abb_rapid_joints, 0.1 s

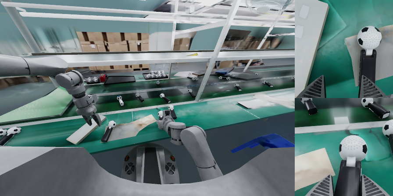R joints -102 -3 -19 -138 22 -68 -33, 244 -92 56, 76 6 -65, 7 -100 -1, 47. L joints -42 74 140 -99 -139 68 41, 154 396 124, 0 0 -100, -9 -100 0, 61. Base. Camera -234 23 600, 84 0 -55, 0 -100 0
T_ROB_R: MoveAbsJ [-101.8,-3.5,-18.6,-138.4,21.8,-68.4,-33.0], vmax, fine, tool0;
T_ROB_R: g_MoveTo 47.4;
T_ROB_L: MoveAbsJ [-42.0,74.5,140.3,-99.1,-139.3,68.4,40.6], vmax, fine, tool0;
T_ROB_L: g_MoveTo 60.7;
Set_base [0.0,0.0,0.0];

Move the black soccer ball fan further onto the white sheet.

T_ROB_R: MoveAbsJ [-99.4,-5.4,-20.4,-139.8,23.3,-72.2,-30.7], vmax, fine, tool0;
T_ROB_R: g_MoveTo 3.6;
T_ROB_L: g_MoveTo 62.3;
